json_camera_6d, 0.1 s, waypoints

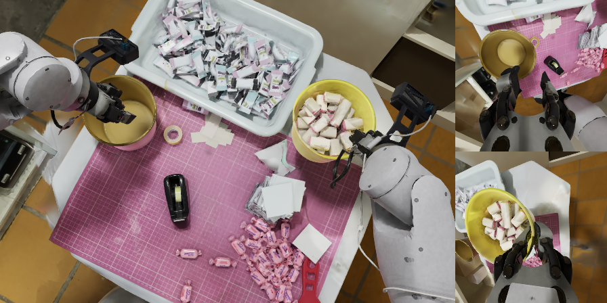R 261 -22 828, 8 -31 95, 81 57 12, 5. L -204 -77 832, 30 13 95, 77 55 -32, 40. Camera 1014, 0 -22 -98
{"right": {"position": [0.261, -0.022, 0.828], "rotation": [0.581, -0.759, -0.295, 0.810, 0.574, 0.117], "gripper": 0.005}, "left": {"position": [-0.204, -0.077, 0.832], "rotation": [0.566, -0.822, -0.060, 0.769, 0.553, -0.319], "gripper": 0.040}}

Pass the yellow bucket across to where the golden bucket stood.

{"right": {"position": [0.295, -0.034, 0.836], "rotation": [0.645, -0.697, -0.313, 0.752, 0.652, 0.097], "gripper": 0.000}, "left": {"position": [-0.226, -0.088, 0.849], "rotation": [0.574, -0.817, -0.055, 0.764, 0.559, -0.324], "gripper": 0.041}}
